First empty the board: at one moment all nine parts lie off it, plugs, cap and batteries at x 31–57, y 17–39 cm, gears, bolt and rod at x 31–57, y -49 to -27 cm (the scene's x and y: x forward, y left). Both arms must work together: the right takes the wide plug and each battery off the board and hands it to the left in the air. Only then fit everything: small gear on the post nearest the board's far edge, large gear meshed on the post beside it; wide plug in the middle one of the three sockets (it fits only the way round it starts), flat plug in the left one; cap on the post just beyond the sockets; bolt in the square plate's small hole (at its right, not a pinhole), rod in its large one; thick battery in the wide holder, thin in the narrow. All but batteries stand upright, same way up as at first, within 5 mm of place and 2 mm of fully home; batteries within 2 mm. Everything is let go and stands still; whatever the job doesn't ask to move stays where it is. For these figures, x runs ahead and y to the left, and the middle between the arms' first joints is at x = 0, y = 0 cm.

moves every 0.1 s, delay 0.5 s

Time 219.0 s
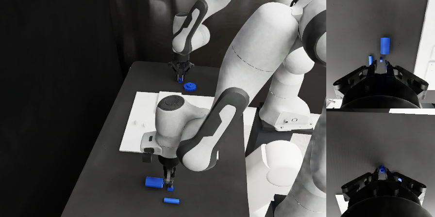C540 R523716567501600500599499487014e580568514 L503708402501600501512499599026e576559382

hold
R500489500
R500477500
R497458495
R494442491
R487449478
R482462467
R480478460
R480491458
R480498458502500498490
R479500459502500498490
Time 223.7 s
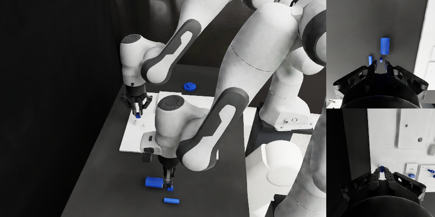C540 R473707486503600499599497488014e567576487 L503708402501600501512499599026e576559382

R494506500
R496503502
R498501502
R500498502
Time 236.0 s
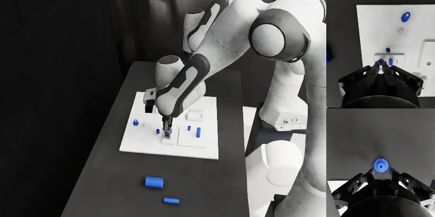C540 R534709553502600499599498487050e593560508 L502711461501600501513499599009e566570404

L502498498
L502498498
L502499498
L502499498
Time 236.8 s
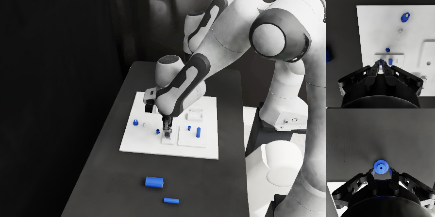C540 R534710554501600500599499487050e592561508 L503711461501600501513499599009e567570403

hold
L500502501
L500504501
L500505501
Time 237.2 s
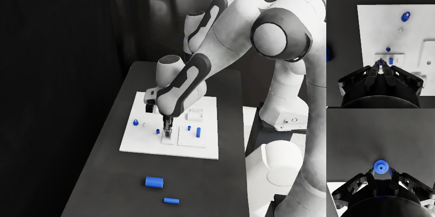C540 R534710554501600500599499487050e592561508 L503711460501600501513499599009e567569403

L500506501
L500507501
L499507502
L498508502
L498508503
L498509503
L497510503
L497509503
L497509503
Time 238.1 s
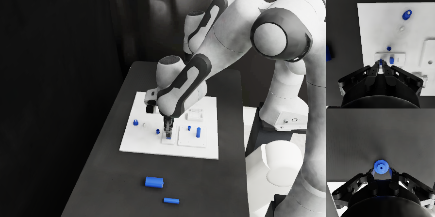C540 R534710554501600500599499487050e592561508 L504711460501600501513499599009e567569403

L497509504
L497508504
L497508504
L497507503
L497506503
L497503503
L497503503
L497503502
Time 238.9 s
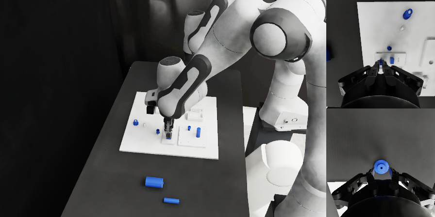C540 R534710554501600500599499487050e592561508 L504712460501600501513499599009e567570403

L498503501
L499503501
hold
L500497500
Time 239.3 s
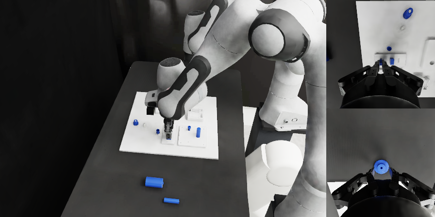C540 R534710554501600500599499487050e592561508 L504713460501600501513499599009e566570404

L500494500
L500494500
L500494499
R499505500 L500492499
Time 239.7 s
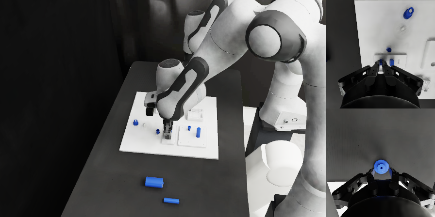C540 R534710554501600500599499487050e592561508 L503715461501600501513499599009e565571405

R499510500 L500490499
R499514500 L500490499500500500515
R498518501 L500491499500500500515
R498521503 L500491499500500500514
R496523505 L502493498499500500506
R496519506 L504487497
R495514507 L505480496
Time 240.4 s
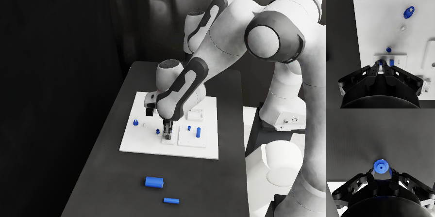C540 R534711553501600499599499487050e591561508 L503715461501600501513499599009e565571405

R494509507 L505469496
R492506507 L504461496
R492505507 L505456488499499499507
R492506507 L506454481499499499507
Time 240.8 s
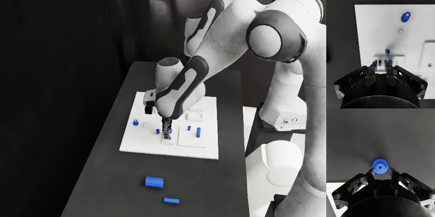C540 R535715552501600498599498487050e589562509 L502713462500600501513499599024e566570404

R494506506 L507461477500500499505
R496505504 L509476465
R498504503 L510491455
R499502501 L511502447
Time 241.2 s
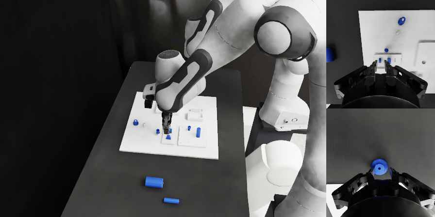C540 R535716552501600499599498487050e587563509 L502703462500600501513499599026e570567401

L511506444
L510507446
R501498499 L509506449
R501498499 L509505451
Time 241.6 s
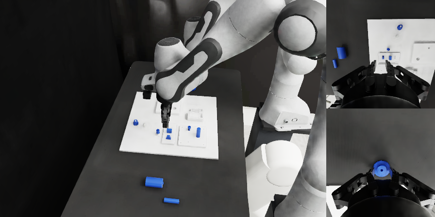C540 R534717553501600500599499487050e585564510 L501693455499600501513500599031e576562395

R501498499 L509504451
R501498499 L509503452
R501498499 L509503451
R501498499 L508503451502500501500
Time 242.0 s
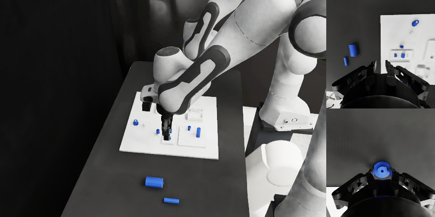C540 R534718554501600500599499487050e584565510 L502695437501600498513501599031e579559388

R501498499 L508504452
R501498499 L507505452
R501498499 L507507452
R501498499 L507508452
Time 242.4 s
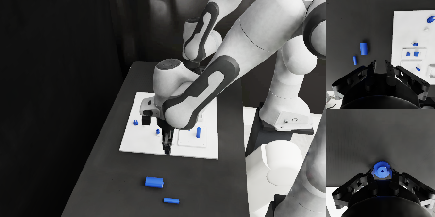C540 R534718554501600500599499487050e584565510 L502697422502600498513501599031e581558384

R501499499 L506513456502501502500
R502499499 L506517462
R502500499 L505519469
R502500499 L505519476
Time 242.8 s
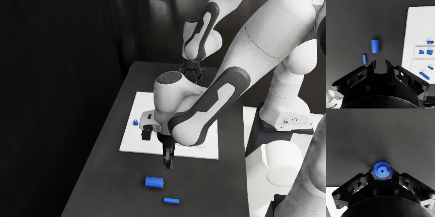C540 R534718554501600500599499487050e584565510 L503698410502600499513501599031e583557380

R502500499 L503517483
L501518488
L500518492
L500517493
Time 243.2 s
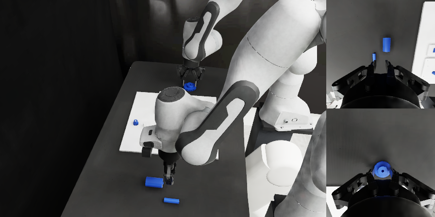C540 R533717554501600500599499487050e585564510 L504701397501600500514500599031e583557378

L500517494
L500517493
L500516493
L500516493
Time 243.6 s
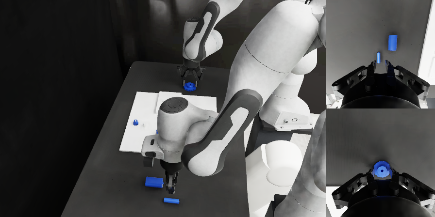C540 R534717553501600500599499487050e585564510 L504705393501600500515500599031e581557378

L500513495
L501510496
L500508497
L500506497
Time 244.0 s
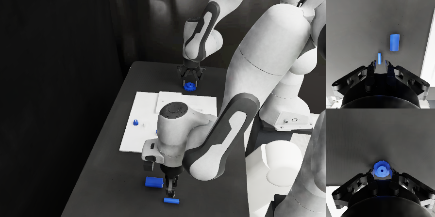C540 R534717553501600500599499487050e585564510 L504708392501600500515500599031e579558378

L500506497
L500506497
L501506498
L501504500
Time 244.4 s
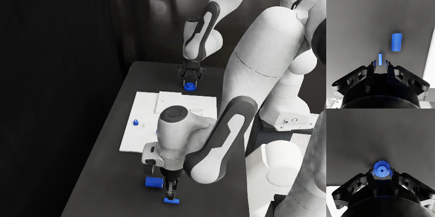C540 R534717553501600500599499487050e585564510 L504709391501600500515500599031e577559379

L501502501
hold
hold
hold
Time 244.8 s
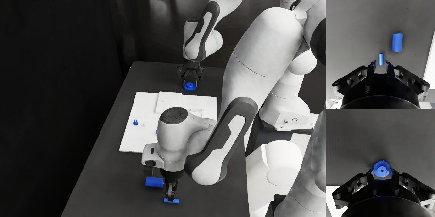C540 R534717553501600500599499487050e585564510 L504710390500600501514499599031e576559379

hold
hold
R500500500500500500460
R500500500500500500460
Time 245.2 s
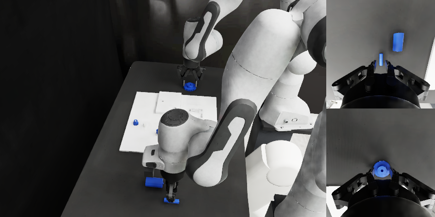C540 R534717553501600500599499487050e585564510 L505711390500600501514499599031e575559379

R500500500500500500460
R500500500500500500462
R500500500500500500469
R500500500500500500469
R500500500500500500469
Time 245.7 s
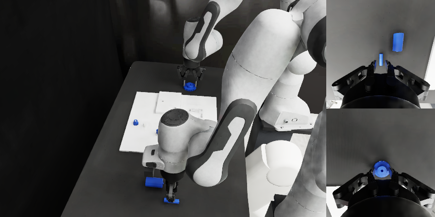C540 R534717553501600500599499487038e585564510 L504711390500600501514499599031e575559379

hold
hold
hold
hold
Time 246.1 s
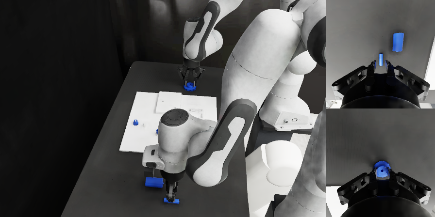C540 R534717553501600500599499487031e586564510 L504711390500600501514499599031e575559379

R500488500
R500476500
R495457495
R491441488
R482448474
R476461463
R473477457
R482491467
R481498468
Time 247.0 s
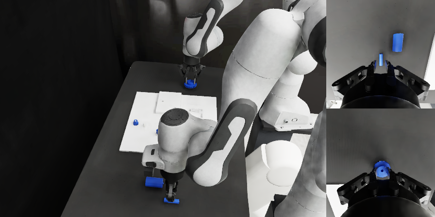C540 R534709554502600500599498488031e591561508 L504711391500600501514499599031e576559379

R479500469
R474500465
R476500473
R473499471
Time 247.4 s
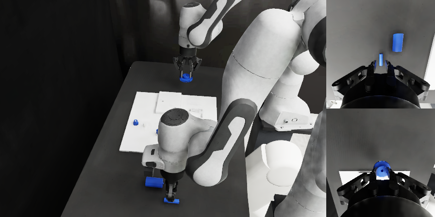C540 R526699543500600499599500488031e601557505 L504711391500600501514499599031e576559379

R470500471
R466501467
R471502474
R470504472
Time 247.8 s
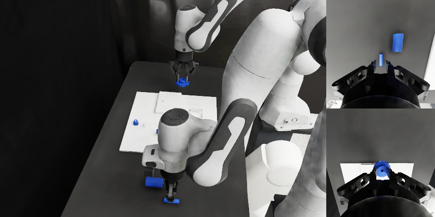C540 R521698534500600498599500488031e600557503 L504711391500600501514499599031e576559379

R469504470
R466503465
R471504472
R469504469
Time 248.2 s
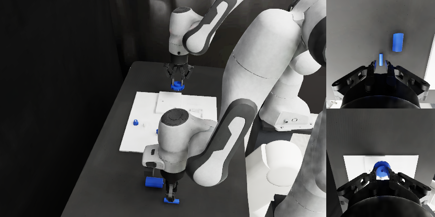C540 R514697524500600499599500489031e598558501 L504711391500600501514499599031e576559379

R468504468
R464504463
R470504470
R469505468
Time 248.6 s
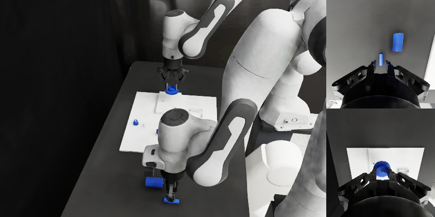C540 R508696516500600499599500489031e595559499 L505711390500600501514499599031e576559379

R468505466
R464504462
R470505468
R468507466
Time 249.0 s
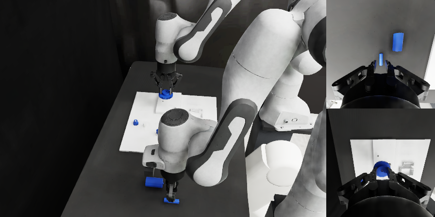C540 R500695506500600500599500489031e591560496 L505711390500600501514499599031e576559379

R467509465
R465510461
R470510468
R473517471
